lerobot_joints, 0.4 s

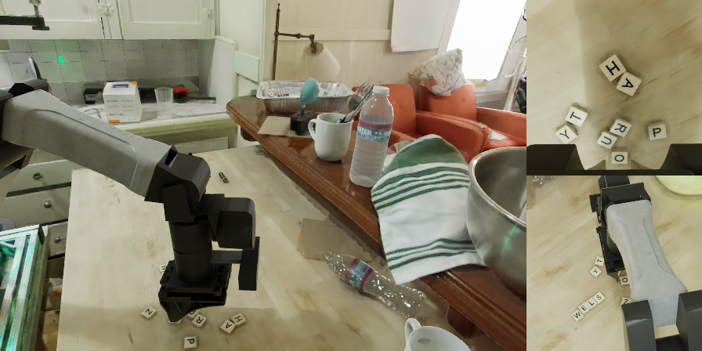R joints -30 124 101 -65 0 -1, 331 -189 25, 4 -2 -100, -48 -88 0, 28. Camera 282 -590 482, 40 79 -46, 90 -44 4
{"j1.pos": -29.7, "j2.pos": 123.6, "j3.pos": 100.8, "j4.pos": -64.7, "j5.pos": -0.1, "j6.pos": -1.1, "grip.pos": 38}

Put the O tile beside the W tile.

{"j1.pos": -29.8, "j2.pos": 125.6, "j3.pos": 100.7, "j4.pos": -64.7, "j5.pos": 0.0, "j6.pos": -1.6, "grip.pos": 38}
